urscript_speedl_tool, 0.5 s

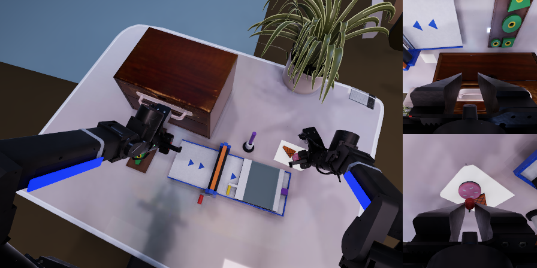R 346 759 232, -10 91 40, -98 -1 -22, 15. L -133 635 258, 20 87 45, -91 0 40, 27. Camera 803, -2 92 39, 100 2 0

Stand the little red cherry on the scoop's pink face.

speedl(in_tool([0.007, 0.004, 0.021, 0.00, 0.00, 0.00]), a=5) # right
rq_move(234) # right
speedl(in_tool([0.000, 0.000, 0.000, 0.00, 0.00, 0.00]), a=5) # left
rq_move(176) # left
